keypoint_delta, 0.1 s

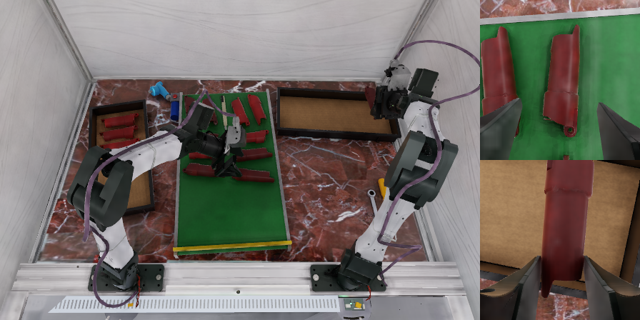R 468 834 690, -11 67 74, 99 1 14, 37. L 11 839 487, 88 48 -5, -6 -1 -100, 64. Camera 952, 1 86 51, 100 -1 0

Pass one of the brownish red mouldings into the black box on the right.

R521523512556499513516496496 L502504497501499504500500495
